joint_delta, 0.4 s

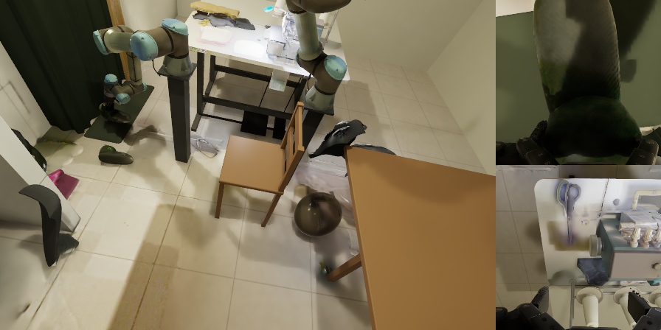R joints 46 -126 111 -95 -70 -41, 376 -436 1149, 46 4 -89, -2 100 3, 88. L joints -212 22 60 -190 -82 -23, 179 1004 140, 3 33 -94, -99 12 1, 81. Camera -1175 -53 1536, 63 -3 -78, 16 -97 16

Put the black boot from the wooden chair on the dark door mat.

R500500500500500500501 L505557374568497510474
